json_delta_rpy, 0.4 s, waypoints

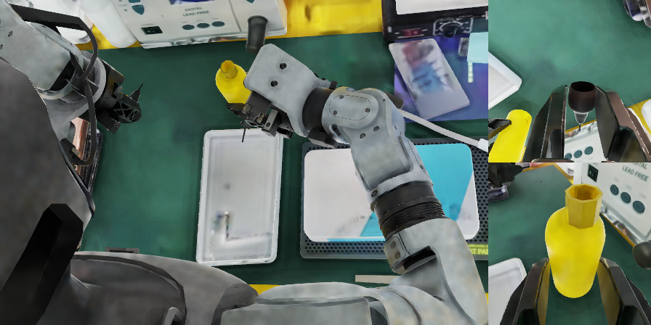R 284 -7 42, 34 88 -34, 93 -36 -2, 34. L 253 124 66, 10 -9 -99, 57 82 -1, 20. Camera 1 -196 698, 28 25 -93, 10 -97 -23

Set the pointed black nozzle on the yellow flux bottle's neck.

{"right": {"position": {"x": 2.6, "y": 1.6, "z": 8.5}, "rotation": {"roll": 0.8, "pitch": -1.2, "yaw": 0.3}, "grip": 0.00}, "left": {"position": {"x": 18.1, "y": -60.8, "z": 64.9}, "rotation": {"roll": -28.1, "pitch": -34.1, "yaw": -6.9}, "grip": 0.00}}
